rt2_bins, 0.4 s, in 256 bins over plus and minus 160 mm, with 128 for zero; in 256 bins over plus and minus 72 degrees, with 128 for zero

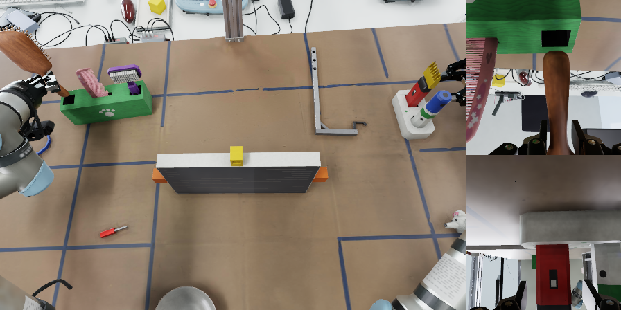R 701 -563 86, -1 94 -35, -100 -1 1, 58. L 728 506 198, 86 9 -50, -10 99 1, 27. Camera 203 -18 813, 41 4 -91, -2 -100 -6

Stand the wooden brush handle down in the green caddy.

0 128 128 128 128 128 128 86 129 128 112 128 127 128 255
